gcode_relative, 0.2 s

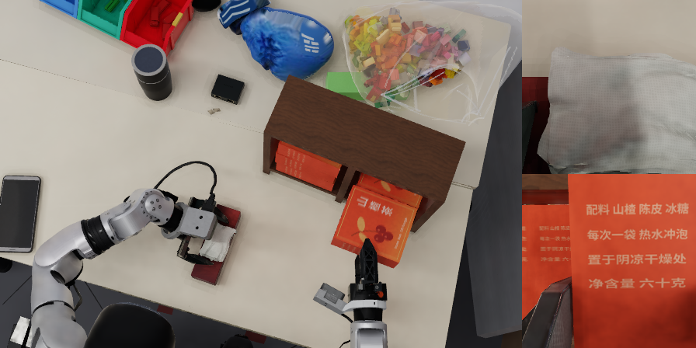R 322 -279 178, 96 29 -2, 2 0 100, 49. L 281 -16 45, -3 -74 -67, -100 4 1, 81. Camera 42 -174 1392, 28 8 -96, 30 -95 0

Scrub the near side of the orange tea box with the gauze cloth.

T1 G91 G1 X0.3 Y-0.3 Z0.3 A0.0 B0.0 C0.0 S6.5
T2 G91 G1 X0.0 Y0.0 Z0.0 A0.0 B0.0 C0.0 S81.8
